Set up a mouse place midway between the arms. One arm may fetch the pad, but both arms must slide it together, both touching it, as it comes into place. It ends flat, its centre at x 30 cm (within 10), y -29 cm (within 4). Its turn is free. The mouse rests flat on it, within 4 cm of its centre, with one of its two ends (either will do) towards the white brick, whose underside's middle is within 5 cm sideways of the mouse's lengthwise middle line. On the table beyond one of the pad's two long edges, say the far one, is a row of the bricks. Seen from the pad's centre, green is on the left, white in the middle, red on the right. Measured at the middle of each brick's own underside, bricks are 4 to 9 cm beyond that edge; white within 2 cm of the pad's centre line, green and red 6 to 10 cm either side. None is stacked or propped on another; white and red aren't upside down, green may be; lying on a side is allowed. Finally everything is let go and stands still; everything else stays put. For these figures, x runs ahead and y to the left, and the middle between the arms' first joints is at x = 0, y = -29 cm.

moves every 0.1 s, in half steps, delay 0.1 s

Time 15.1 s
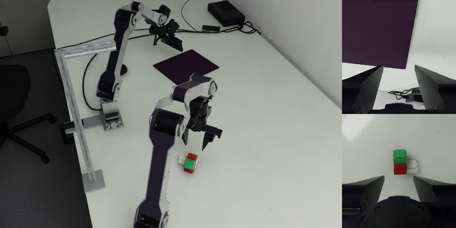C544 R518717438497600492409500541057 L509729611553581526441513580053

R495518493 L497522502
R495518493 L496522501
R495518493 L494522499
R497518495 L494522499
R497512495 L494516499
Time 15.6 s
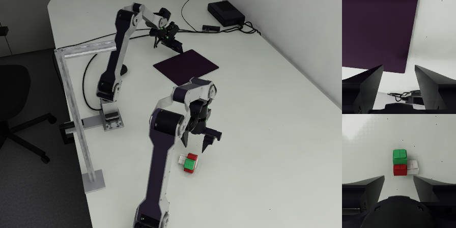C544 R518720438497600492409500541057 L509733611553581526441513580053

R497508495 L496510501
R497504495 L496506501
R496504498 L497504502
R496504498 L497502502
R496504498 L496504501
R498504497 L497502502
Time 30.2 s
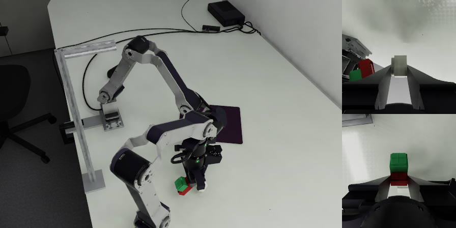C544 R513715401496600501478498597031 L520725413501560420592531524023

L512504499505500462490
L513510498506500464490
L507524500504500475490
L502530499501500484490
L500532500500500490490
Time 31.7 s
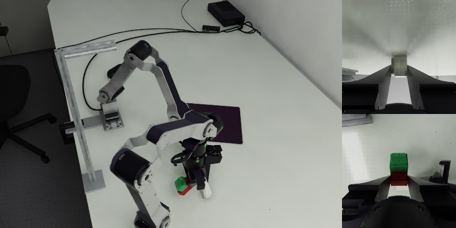C544 R513715401496600501478498597031 L525735413522560423596499527023

L497506502
L497506502
L497506502
L498504501
L498504501
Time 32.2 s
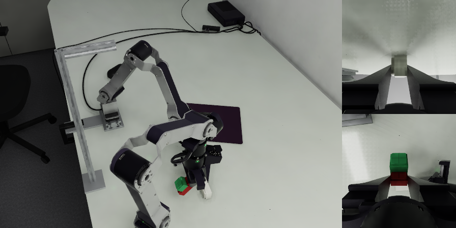C544 R513715401496600501478498597031 L525735413522560423596499526023

L498504501
L498504501
L498504501
L498504501
L498504501503500500519
L498504501503500500519
L498502501501500502516
L504488495
L505486497
L505488497
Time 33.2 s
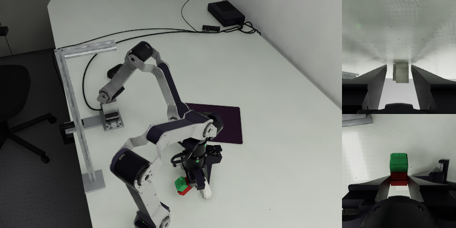C544 R513715401496600501478498597031 L524738414521562424596500526041

L502492496
R504502499501510504490 L501490502
R507504500501518509490 L501484504
R512504499502530513490 L499478508
R514506500502536516490 L498478514
R517506500503536518490 L497474520
R516506501503536518490 L498470521
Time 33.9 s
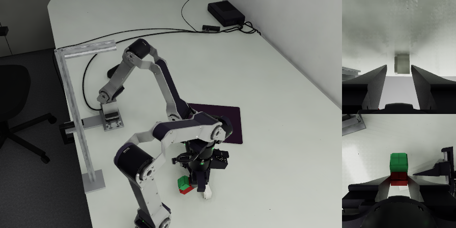C544 R515716401488599504498496600031 L523734414520561423597500525041

R516504501503538518490 L499466520
R517504500503538518490 L500464517498496501500
R517504500503536518490 L502462513500494503515
R514506500503536518490 L501462509499492506515
R514506500503536518490 L505460504499492506509
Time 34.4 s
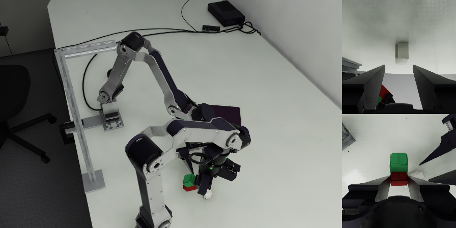C544 R519717401476596512530495595031 L522727417520561424596502527050

R517506500503538518490 L507460503499490506500
R517504500503538518490 L509458499499490506500
R517504500503536518490 L507458495499490506500
R516504501503536518490 L508458494497490507500
R516506501503536518490 L506460491497490507500
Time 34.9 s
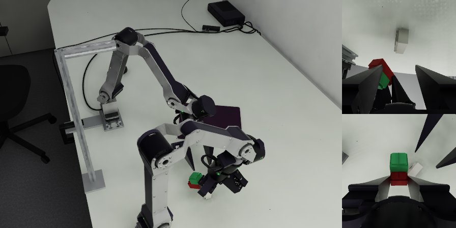C544 R523718401468592523559500581031 L523719418522563425593509535055

R517506500504536519490 L508460490499488506500
R517504500503534518490 L506462488498490504500
R513504501502522510490 L503472490497494502500
R511502502502520510490 L505482489500496503500
R511502502504524512490 L506488488501494504500
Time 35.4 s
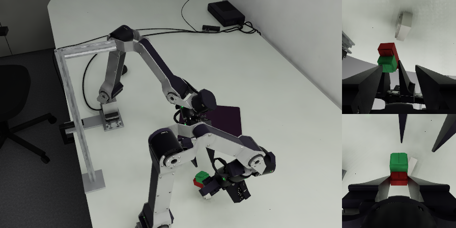C544 R526719401463587533577509563031 L524712416525563426590514542055

R511504502504524512490 L507488485498494504500
R508502501502514506490 L503494490
R508502501502512506490 L503502490
R508502501503516508490 L505506489
R510504500504520509490 L506510488
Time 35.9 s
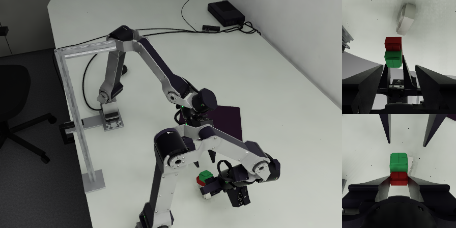C544 R528719401462583540585514551031 L525709413526562426588516544055

R508504501503516508490 L506510491
R506502501502508503490 L504506495
L503502498
hold
hold
hold
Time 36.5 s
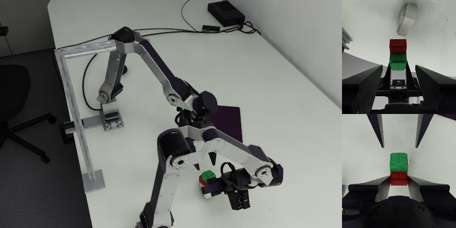C544 R529719402462582544588517545031 L525711412526562426588516544055

hold
hold
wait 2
L504506492
L506512484
L507518478
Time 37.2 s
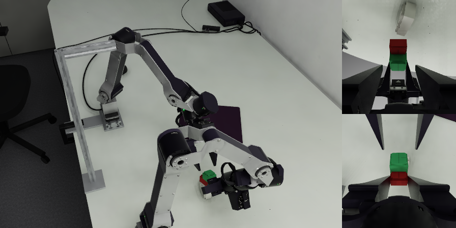C544 R530719402463581545588516544031 L526711411526562426588516545055

L506522477
L507520478
L505520479502500499500
L504512488500500497460
L498506494500500500460
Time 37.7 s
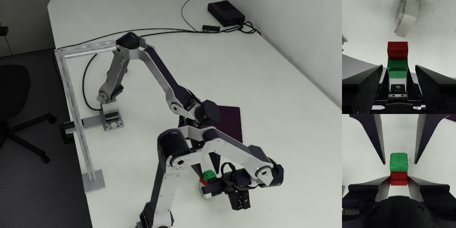C544 R530719402463581545588516544031 L528715406527562426588515545049

L498502501500500500460
L498502501500500500469
L498502501500500500469
L500500500500500500469
L501488504
L500478510
L497474517
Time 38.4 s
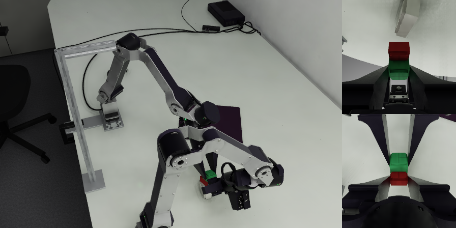C544 R530719402463581545588516544031 L528715406527562426588515545031

L495470518
R502504496 L509478520507504500490
L523492523516506498490
R482504505506506498490 L546518509522508499490
R465510510512512496490 L559538497527510500490
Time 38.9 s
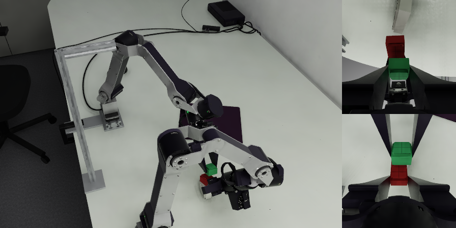C544 R530720402463581545589516543031 L530711409525567430590510542031

R440514513519514496490 L563556492531512503490
R428520516524516496490 L562560491532514504490
R416520523529516499490 L567560487528514502490
R424530514523514498490 L555560488525514504490
R447522508514506500490 L538544495515508504490
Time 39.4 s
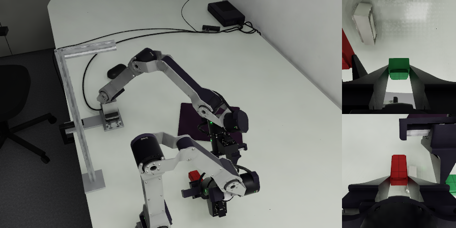C544 R518724406476573564595504531031 L543721406518582445595500532031

R461528503510502500490 L523544498510504503490
R475530506510502500490 L515546504510502503490
R472532502507502503490 L511542505508502504490
R477522502 L503532505505502504490
R486518500 L502526506
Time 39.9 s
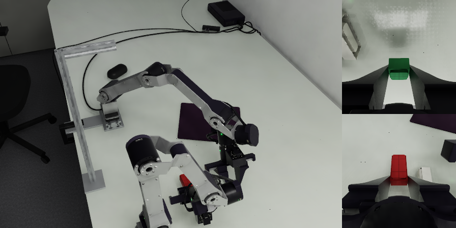C544 R512730407479568570596500528031 L548730405515586451596499528031

R494516502 L502522506
R493516500 L502520506
R494514502 L500522507
R494514502 L500524507
R494514502 L500522507
